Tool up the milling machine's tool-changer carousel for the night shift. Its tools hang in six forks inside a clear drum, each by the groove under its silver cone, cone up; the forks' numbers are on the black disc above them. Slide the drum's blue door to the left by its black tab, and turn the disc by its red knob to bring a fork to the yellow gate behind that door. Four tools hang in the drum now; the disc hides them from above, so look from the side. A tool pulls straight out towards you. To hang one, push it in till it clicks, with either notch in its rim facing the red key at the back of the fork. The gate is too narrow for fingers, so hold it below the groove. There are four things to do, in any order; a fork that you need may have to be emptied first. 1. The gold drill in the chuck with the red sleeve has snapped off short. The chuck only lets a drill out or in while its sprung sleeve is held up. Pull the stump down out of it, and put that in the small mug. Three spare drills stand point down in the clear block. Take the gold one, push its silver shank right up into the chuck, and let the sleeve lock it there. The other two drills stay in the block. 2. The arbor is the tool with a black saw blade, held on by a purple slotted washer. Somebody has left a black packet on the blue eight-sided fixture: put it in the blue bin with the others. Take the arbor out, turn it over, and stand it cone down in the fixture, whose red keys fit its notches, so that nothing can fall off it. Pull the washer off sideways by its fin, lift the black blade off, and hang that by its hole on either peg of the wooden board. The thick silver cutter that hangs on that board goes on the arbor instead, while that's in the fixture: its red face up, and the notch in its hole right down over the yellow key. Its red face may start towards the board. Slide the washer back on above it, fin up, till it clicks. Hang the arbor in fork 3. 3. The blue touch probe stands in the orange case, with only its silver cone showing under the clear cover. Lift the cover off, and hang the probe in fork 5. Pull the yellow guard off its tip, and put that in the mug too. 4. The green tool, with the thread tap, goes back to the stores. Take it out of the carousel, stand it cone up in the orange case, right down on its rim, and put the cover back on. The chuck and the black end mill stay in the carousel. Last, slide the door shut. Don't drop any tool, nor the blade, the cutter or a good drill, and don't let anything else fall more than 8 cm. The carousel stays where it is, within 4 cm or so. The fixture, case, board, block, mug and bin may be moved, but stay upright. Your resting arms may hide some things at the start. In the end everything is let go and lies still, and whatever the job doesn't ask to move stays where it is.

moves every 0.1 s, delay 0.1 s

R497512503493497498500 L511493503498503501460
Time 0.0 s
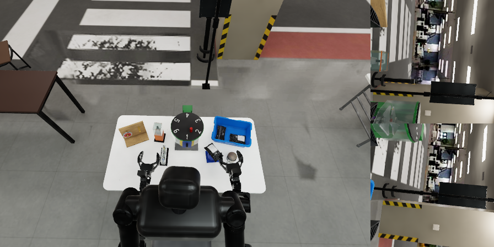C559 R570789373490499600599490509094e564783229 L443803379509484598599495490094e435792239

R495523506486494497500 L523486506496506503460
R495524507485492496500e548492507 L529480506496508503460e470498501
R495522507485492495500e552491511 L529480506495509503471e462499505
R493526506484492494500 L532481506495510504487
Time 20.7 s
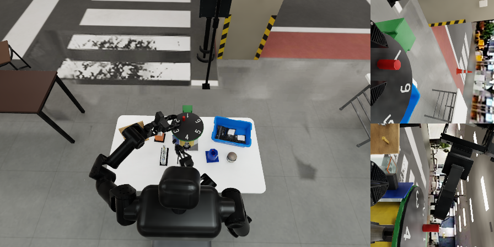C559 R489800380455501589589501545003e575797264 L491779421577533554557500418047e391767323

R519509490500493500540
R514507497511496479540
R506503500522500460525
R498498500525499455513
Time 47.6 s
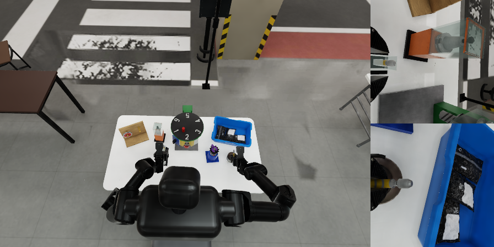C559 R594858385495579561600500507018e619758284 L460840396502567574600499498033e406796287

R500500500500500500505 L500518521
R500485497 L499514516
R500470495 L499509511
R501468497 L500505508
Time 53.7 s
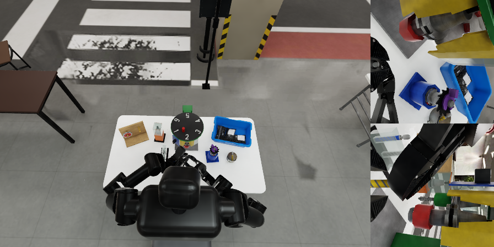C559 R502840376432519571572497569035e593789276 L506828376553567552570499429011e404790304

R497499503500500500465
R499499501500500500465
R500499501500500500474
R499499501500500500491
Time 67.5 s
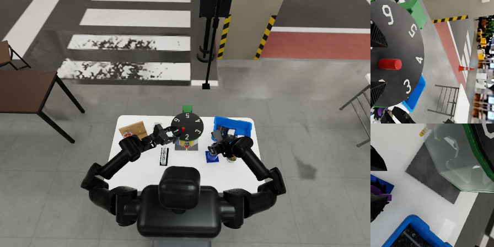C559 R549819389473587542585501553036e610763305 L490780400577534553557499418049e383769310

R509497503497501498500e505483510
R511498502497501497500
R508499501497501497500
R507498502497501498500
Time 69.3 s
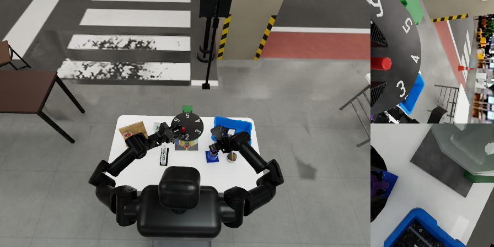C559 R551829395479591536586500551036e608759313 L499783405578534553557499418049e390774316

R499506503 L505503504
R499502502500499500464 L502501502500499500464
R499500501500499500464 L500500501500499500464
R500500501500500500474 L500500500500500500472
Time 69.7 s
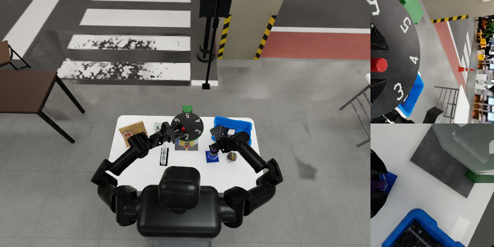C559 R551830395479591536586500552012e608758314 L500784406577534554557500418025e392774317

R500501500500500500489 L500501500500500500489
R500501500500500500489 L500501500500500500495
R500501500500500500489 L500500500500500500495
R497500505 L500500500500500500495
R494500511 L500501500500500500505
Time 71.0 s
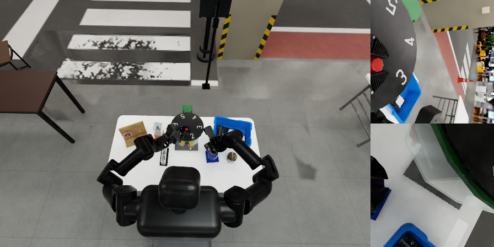C559 R539824391478591535584500554012e605759317 L508784406570534562566500425018e401779319

R500504466500495500490 L521500506500494500500
R503508466500494500490 L519500510500494500500
R507513470500494500490e518490477 L516500513500494500500
R511517471500493500490 L513500516500494500500
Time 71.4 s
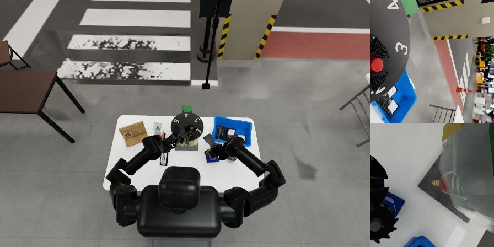C559 R542828377474591533579500562012e613756307 L517784411564534569573499432018e411783322

R513521473500492500490 L508500519500494500500
R514523474499493500490 L505500521500494500500
R515524478499493500490 L501500523500493500500
R516526481499492500490 L497501524500493501500
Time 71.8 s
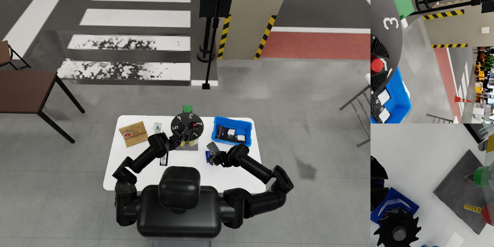C559 R547836369471590531573500569012e618753300 L519784417560534573578499437018e418783325

R518528484499491500490 L492501524500492501500
R518529486499492500490 L488500524500492501500
R519530490500492499490 L483500523500492501500
R519531493500492499490 L478500523501491501500
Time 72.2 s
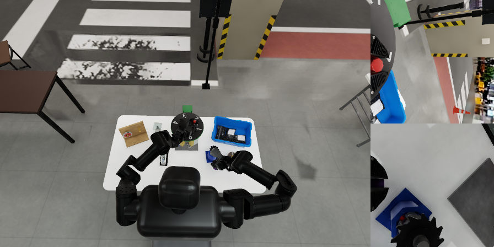C559 R554847365467590527563499578012e620751295 L518784423554534577582498443018e422783327

R519531497499492500490 L478500519501492501500
R518529499499492500490 L481501514500494501500
R512519501499495500490 L487501508500496501500
R509515501499497500490 L491500505
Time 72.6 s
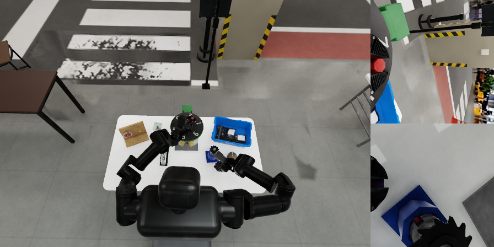C559 R560857365464591523554500584012e619753294 L513784428549534581586499449018e422783327

R508514504500496500490 L494500503e493495503
R508514504500496499490 L495500502e492494504
R506511504 L495501503
R504507503500498500490e497507499 L495501503
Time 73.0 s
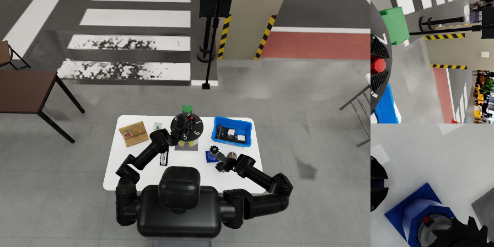C559 R563863366463591521549500587012e618755295 L513784428548534581586499449018e421782328

R503507501 L495500503
R501507501 L495500503
R500505501 L496500502
R500505501 L496500502
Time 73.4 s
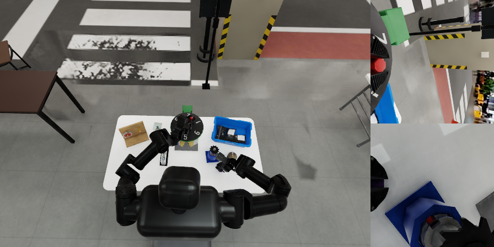C559 R563865367463591521549500587012e617757295 L513784428548534581586499449018e420781328

R500506500 L496500502
R500506499 L496500502e494495503
R500503499 L496500502e494495503
L496500502
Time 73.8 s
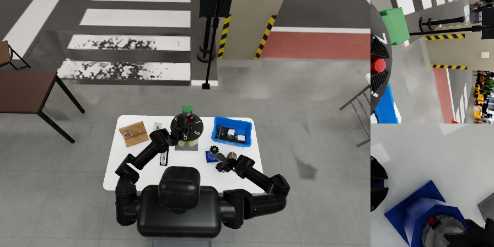C559 R563867367463591521549500587012e617758295 L513784428548534581586499449018e420781329

L497500502
L497500502
L497500502
L497500501
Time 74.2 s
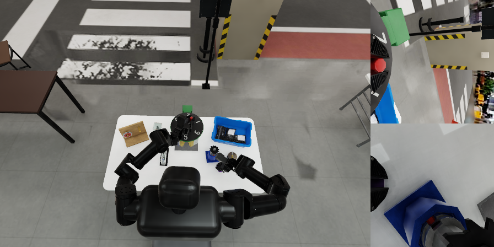C559 R563867367463591521549500587012e617758295 L513784428548534581586499450018e419781329

L497500501
L498501501
L498500501
L498500501
L498500501
L498500501
L498500501
L498500501
L498500501
R500501500500500500521 L497500502
R500501500500500500521 L495500503
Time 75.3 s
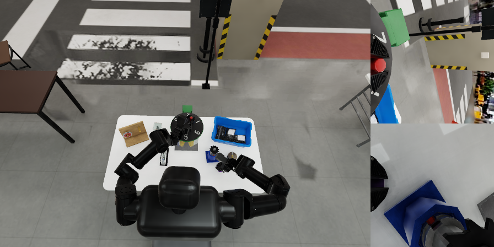C559 R563867367463591521549500587013e617758295 L512784428548534581586499450018e419781329

R500500500500500500518 L495500503
R500499501500500500508 L496500502
R506485498 L498500501
R511472495
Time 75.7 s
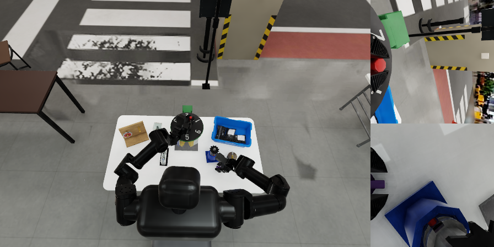C559 R564866365463591520549501587032e618757294 L511784429547534581587499450018e419780329

R511474497
R502482502506503505540
R498486505511507510540
R501488505512509512540
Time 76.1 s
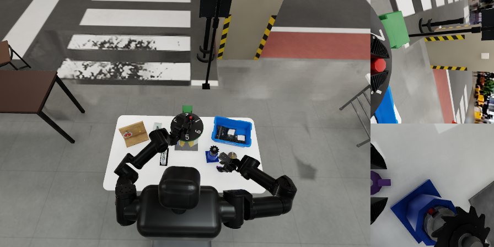C559 R565856367456584532554496584065e621750289 L511784429547534581587499450018e418780329

R500488505512508512533 Le496496502
R500489506512508511522 Le495496502
R499489506512509511512
R498490506511509511500
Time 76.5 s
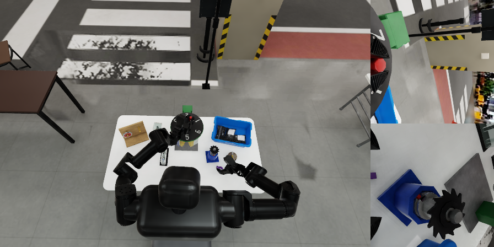C559 R564850371448568552565492575092e622749285 L511784429547534581587499450018e418779330

R498491506511508511500
R496490508512508512500
R496491507512508512500
R497491507511508512500
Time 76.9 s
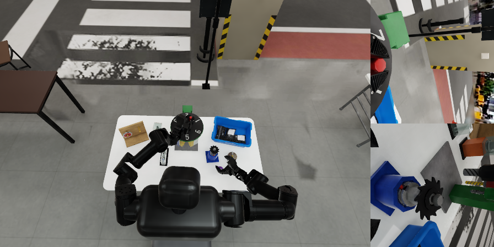C559 R562846374445549567574491567092e621754283 L511784429547534581587499450018e418779330

R497491508511508511500
R497490509512509511500
R496489510512509511500
R499495506507505507500
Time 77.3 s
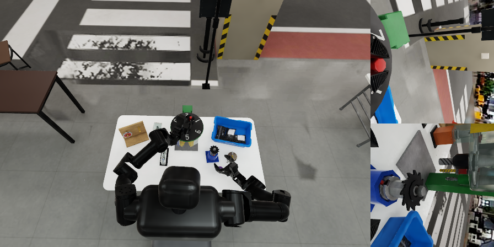C559 R560841377447528580582494556092e617763281 L511784429547534581587499450018e418779330

R500495505507504506500e488519494
R500491507508505507500
R498493506507505507500
R501496505504503504500
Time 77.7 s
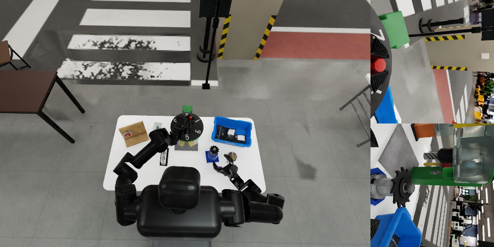C559 R559838379450515585586497551092e612771279 L511784429547534581587499450018e418779330

R501496504504503503500
R500493505506504505500
R499493505507504506500
R499494505506504505500
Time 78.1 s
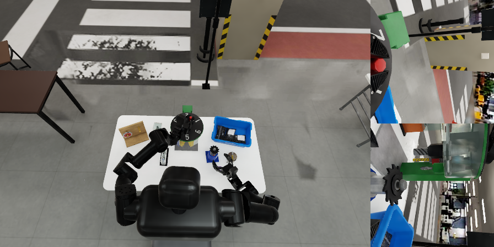C559 R558836381453505588588500547092e608776279 L511784429547534581587499450018e418779330

R501496504504504503500
R501498502
Le496497502
R502499501 Le496497502
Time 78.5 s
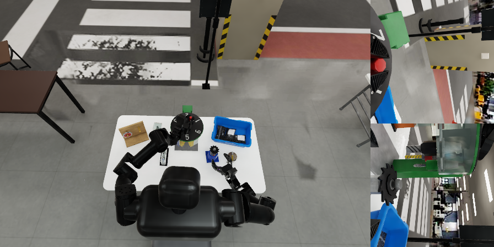C559 R558836382456501590590500544092e605779279 L511784429547534581587499450018e417779330

R501499501
hold
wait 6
R495500511 L501501499
R491500521500499500500
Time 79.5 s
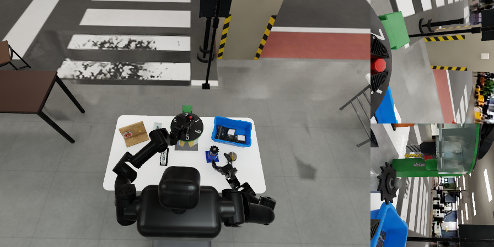C559 R558836383456501590590500544092e604780280 L511784429547534581587499450018e417779330

R488498527 L501500499500501500531
R490499528 L501500499500501500531
R491499522 L502500499500500500525
R494499516 L503499499500500500510
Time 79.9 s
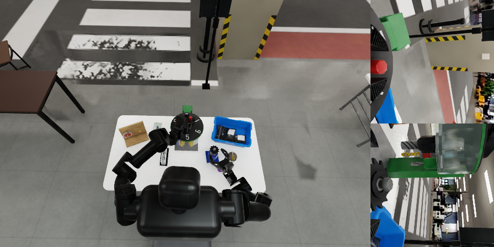C559 R553836393455501589589500545092e600783285 L510784429546534582587500451046e416778330

R497500510 L500493491
R498500507 L495487485
R500500504500500500466 L490484483
R500500502500500500466 L489485483
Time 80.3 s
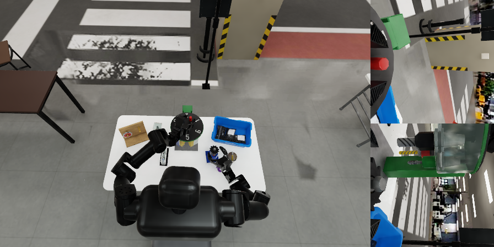C559 R552836395455501589589500545081e599784286 L508780424547535581587500450047e413779328

R501500501500500500470 L492490476500501499540
R500500501500500500485 L494494470500502499540
R500500501500500500486 L495500466500502500537
R500500500500500500486 L495500467500502500519
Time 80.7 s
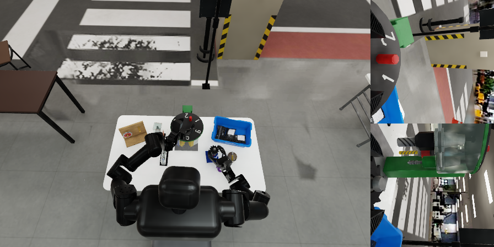C559 R552836396455501589589500545073e599783286 L506777414548534581586500449084e408780324

R500494500500500500486 L496503466500502500508
R500488500 L496503467500502500500
R500478500 L498506466500503500500
R499473499 L498506467500503500500
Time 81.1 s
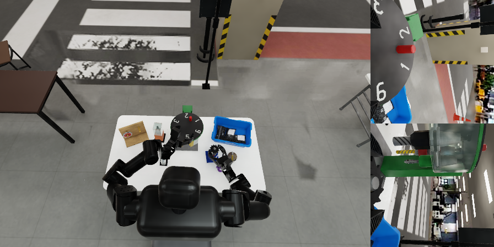C559 R552831396455501589589500545073e603780286 L505779400551534579584500446093e403782317

R495471497496499507490 L498510467500503500500
R490474495491497514490 L500511467499504499500
R485478491489496516490 L501515467499504500500
R483482489489496516490e511487489 L501516469500504500500e489506475
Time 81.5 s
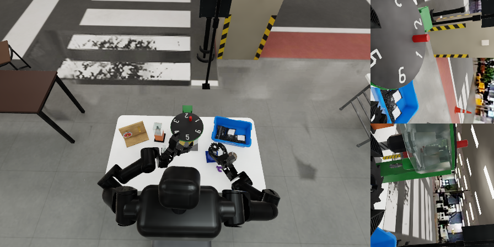C559 R550821395453503588587519546072e610773284 L504783388555534577581500442093e397783310

R479486487489496516490e508491489 L502520469499505500500e489505475
R481487487490497517490 L502522471499505499500
R480489487490497516490 L503524474499504500500
R478492486489496516490 L504527474499504500500
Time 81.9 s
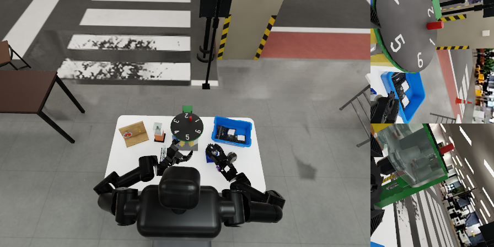C559 R541816389447506585576549543072e613769281 L506792376560533573577500436093e392784300

R477493485489496516490 L505526476499505500500
R477495485489496516490 L505529476499504500500
R476497484489496516490 L505530480499503500500
R477498484489497516490 L506533479498504500500
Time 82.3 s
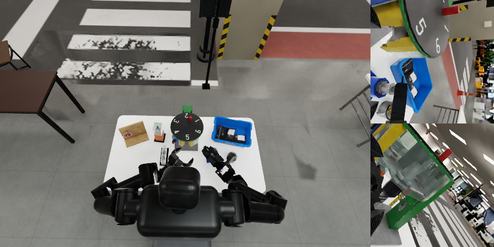C559 R532814384442507581560571537072e614768279 L508802367565533569573500432093e390784294

R477499484489497516490 L505532483499504500500
R476500485489496516490 L506532483499503501500
R476500486489496516490 L503521489
R477501487489497516490 L502507495
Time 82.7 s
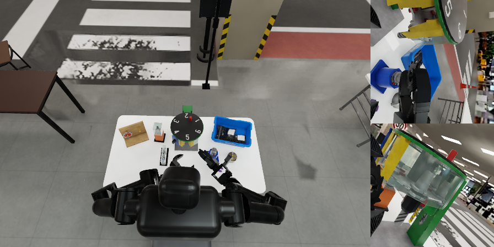C559 R525814379437506578542586527072e614769279 L510812362567535566570500429093e389785291

R478501487489497516490
R479502488490497515490
R487501493494498510490
R489501494494498509490
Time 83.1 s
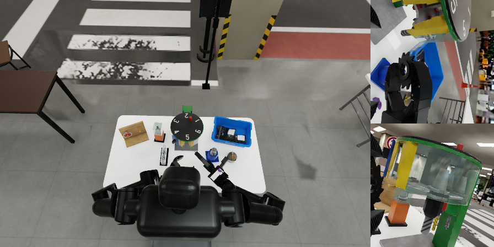C559 R517814374433504575522596515072e612771278 L510812362567534566570500429093e389785290

R489502494493498509490
R489501495494498509490e495507496
R492500497496499506490e496506496
R495501498496499505490
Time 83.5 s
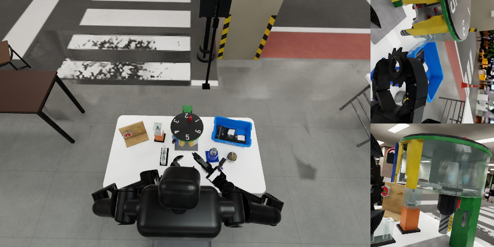C559 R513814373432503573512599508072e611773277 L510812362567534566570500429093e389785290

R494501498496499506490
R494501498496499507490
R493501498496499507490
R494501499496499506490
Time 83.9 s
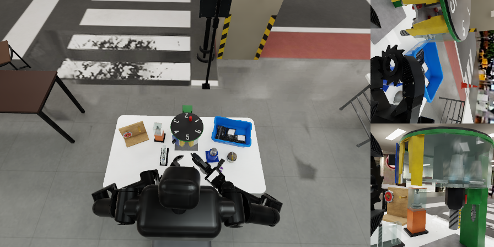C559 R510815371430501572502600500072e609774277 L510812362567534566571500429093e389785290

R497500499498499503490
hold
hold
hold
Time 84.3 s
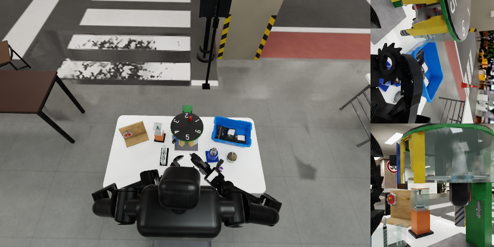C559 R510815371430500571500600499072e609774277 L510812363567534566571500429093e391786291

hold
L507504507
L513507513499501500500
L514508514
L507505509
L506504506
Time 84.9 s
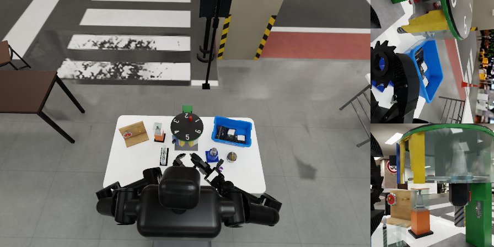C559 R510815371430500571500600499072e609774277 L514814367567534566570499429093e395788293

L507505506
L507504506
L505504506
L505504505
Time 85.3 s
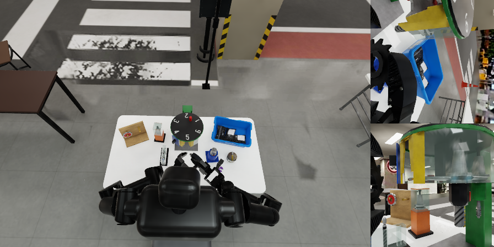C559 R510815371430500571500600499072e609774277 L517815369567535566570499429093e397790295

L505504505
L506504504
L505503504
L502502501500500501468
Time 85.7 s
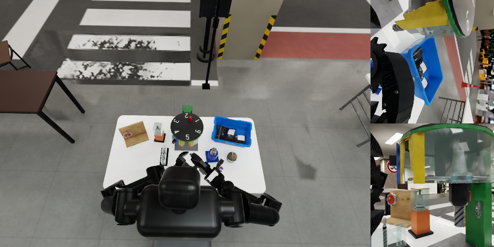C559 R510815371430500571500600499072e609774277 L519816371567535566570499429091e399791296

L500501500500500501468
L500500500500501500471
L501500500500501500484
L500500500500500500489
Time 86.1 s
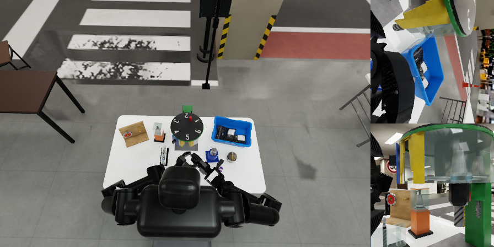C559 R510815371430500571500600499072e609774277 L519816372567535565570499429072e400791296

L500500500500500500489
L500500500500500500489
hold
R500500500500500500520
R500500500500500500520
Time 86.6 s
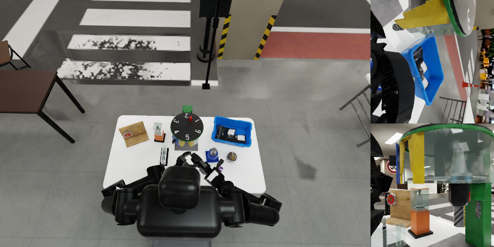C559 R510815371430500571500600500079e609774277 L519816371567535565570499429072e400791296

R500500500500500500518
R500500500500500500508
R506500493
R513500486
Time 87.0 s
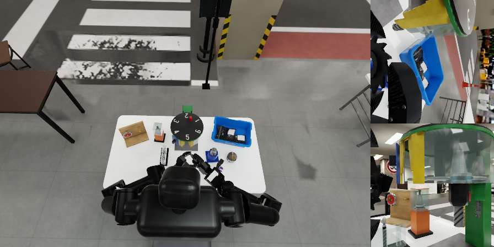C559 R510815370430500571500600500092e610773277 L519816371567535565570499429072e400791296

R518502482
R518501482
R517501482
R517501483
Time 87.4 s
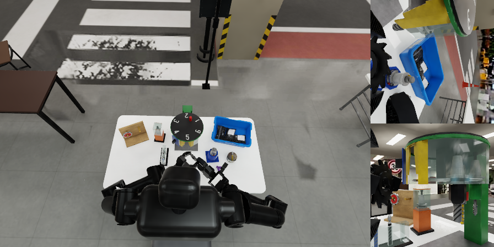C559 R518815362429500571500600500092e615767274 L519816371567535565570499429072e399790295

R511501490 L487503505500496497490
R504501497 L474506510499491494490
L466512512498489494490
L468511513498490493490
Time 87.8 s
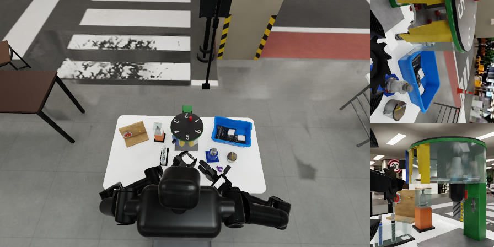C559 R520815361429500571500600500092e616764273 L509818375562530572577492437072e396790291

L468510514498490493490
L467510514497489494490
L467509514498489494490
L468509515498490493490
